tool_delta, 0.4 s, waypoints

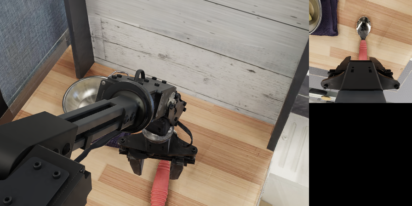R 3 548 295, 0 100 -3, 99 0 -15, 41. Camera 600, 0 81 59, 100 0 0

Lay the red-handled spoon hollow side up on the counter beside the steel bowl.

R499506538500501501501
